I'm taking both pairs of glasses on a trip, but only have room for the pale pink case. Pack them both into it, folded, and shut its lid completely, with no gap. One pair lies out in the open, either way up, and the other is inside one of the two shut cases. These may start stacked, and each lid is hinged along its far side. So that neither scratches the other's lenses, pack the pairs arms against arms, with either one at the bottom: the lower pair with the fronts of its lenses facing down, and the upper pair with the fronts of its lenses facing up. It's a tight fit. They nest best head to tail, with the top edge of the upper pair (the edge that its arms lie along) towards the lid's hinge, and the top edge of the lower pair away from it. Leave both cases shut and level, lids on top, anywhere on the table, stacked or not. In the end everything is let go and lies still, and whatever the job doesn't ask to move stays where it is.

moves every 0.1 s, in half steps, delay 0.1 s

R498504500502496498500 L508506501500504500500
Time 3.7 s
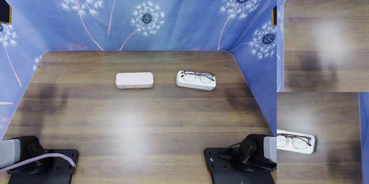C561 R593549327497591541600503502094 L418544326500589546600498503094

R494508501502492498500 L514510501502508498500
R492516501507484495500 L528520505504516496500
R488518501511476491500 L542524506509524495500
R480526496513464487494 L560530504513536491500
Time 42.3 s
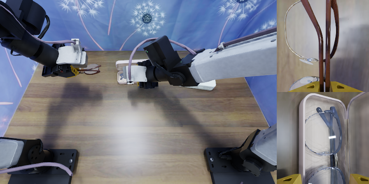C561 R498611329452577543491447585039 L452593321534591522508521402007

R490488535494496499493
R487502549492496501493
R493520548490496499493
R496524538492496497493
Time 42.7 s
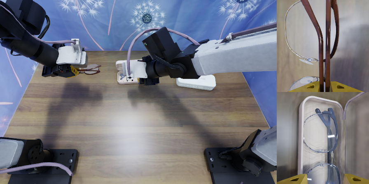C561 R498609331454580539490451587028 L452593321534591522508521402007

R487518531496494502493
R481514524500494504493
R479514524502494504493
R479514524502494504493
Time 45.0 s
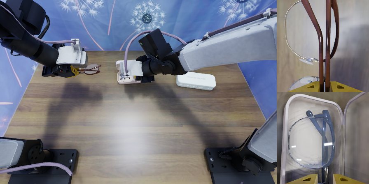C561 R494615336452579537488452587012 L452593321534591522508520402007

R504520517
R503524514500502500500
R501526510
R499522508
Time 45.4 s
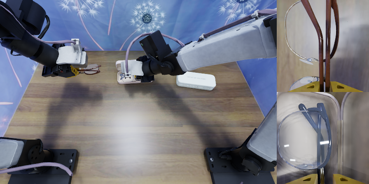C561 R494618339451579538489451587012 L452593321534591522508520402007

R502516502
R504514500
R506512499
R506512499
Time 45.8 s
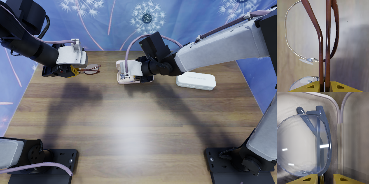C561 R493619340450578538489451587012 L452593321534591522508520402007

R506512499500502496495
R506512499500502496495
R508512499498502496495
R508510499
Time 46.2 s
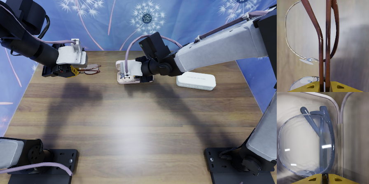C561 R493619340450578538489451586004 L452593321534591522508520402007

R508510499
R506510497
R502500496500502500500
R497492494502500500500
R494482495504500502500
R494472495506500503500
R497460490
R499446486504498502500
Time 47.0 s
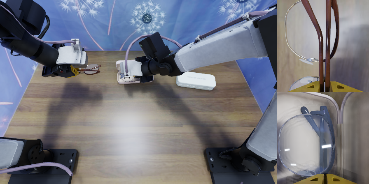C561 R493619340450578538489451586001 L452593321534591522508520402007

R501448488
R493448493507498507500
R488454497507498509500
R490456497507498509500
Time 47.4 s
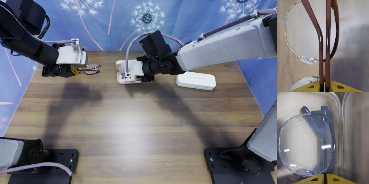C561 R495618339453580538489452587001 L452593321534591522508520402007

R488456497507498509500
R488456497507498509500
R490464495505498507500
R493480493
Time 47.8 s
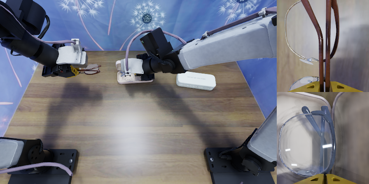C561 R494614340451577540490449586001 L452593321534591522508520402007

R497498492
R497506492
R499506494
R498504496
